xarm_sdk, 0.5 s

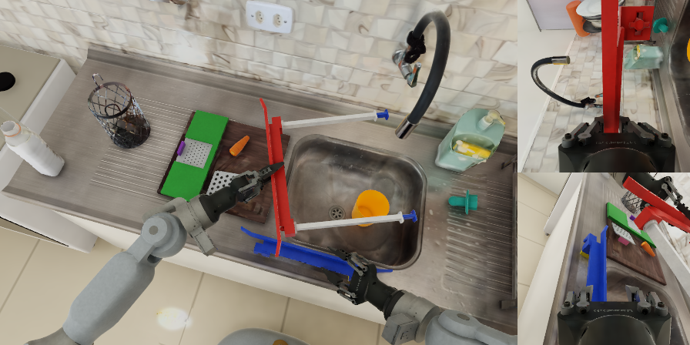R 353 -13 222, 41 72 -55, 81 -1 59, 52. L 501 143 331, 71 -70 10, 6 -9 -99, 22. Camera 173 102 1025, 40 11 -91, 27 -96 0
right.set_servo_cartesian([353.0, -13.0, 221.9, 133.3, -36.1, 121.4])
right.set_gripper_position(432)
left.set_servo_cartesian([501.0, 143.4, 330.6, -84.1, -1.2, -134.9])
left.set_gripper_position(184)

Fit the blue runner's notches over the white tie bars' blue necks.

right.set_servo_cartesian([345.8, -2.2, 215.3, 136.2, -35.8, 119.2])
left.set_servo_cartesian([501.1, 155.2, 328.0, -82.8, -2.2, -136.1])
left.set_gripper_position(0)
